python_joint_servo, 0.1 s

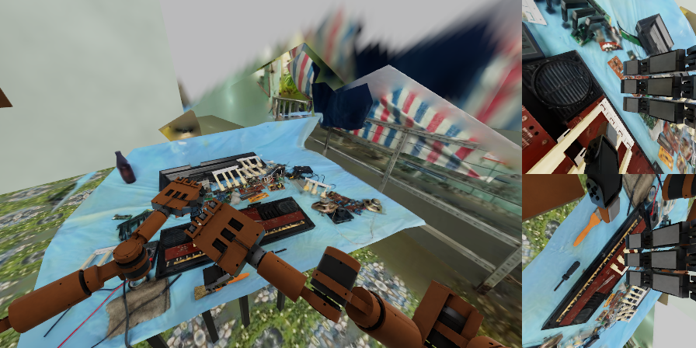R joints 142 -92 -143 -103 10 38 7, 403 121 145, 22 -11 -97, -98 -5 -21, 47, tips -136 -52 131, -146 -105 130, -125 -134 129, -102 -160 116. L joints -128 -50 -31 99 -138 38 -83, 650 284 67, -6 6 -100, 82 57 -1, 44, tips -135 61 127, -140 112 126, -113 136 126, -89 161 115. Torso joints 359. Base. Camera 80 0 609, 86 0 -50, 0 -100 -1
right.servo_j([2.475, -1.611, -2.502, -1.803, 0.182, 0.659, 0.124])
right.gripper.move(0.047)
right.move_thumb(-0.136, -0.052, 0.131)
right.move_index(-0.146, -0.105, 0.130)
right.move_middle(-0.125, -0.134, 0.129)
right.move_ring(-0.102, -0.160, 0.116)
left.servo_j([-2.230, -0.879, -0.538, 1.731, -2.403, 0.656, -1.444])
left.gripper.move(0.044)
left.move_thumb(-0.135, 0.061, 0.127)
left.move_index(-0.140, 0.112, 0.126)
left.move_middle(-0.113, 0.136, 0.126)
left.move_ring(-0.089, 0.161, 0.115)
torso.move(0.359)
base.move(0.000, 0.000, 0.000)

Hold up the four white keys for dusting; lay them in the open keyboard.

right.gripper.move(0.046)
right.move_index(-0.147, -0.106, 0.130)
right.move_middle(-0.125, -0.135, 0.129)
left.servo_j([-2.318, -0.819, -0.506, 1.826, -2.562, 0.710, -1.357])
left.gripper.move(0.043)
left.move_middle(-0.112, 0.135, 0.126)
left.move_ring(-0.088, 0.160, 0.115)
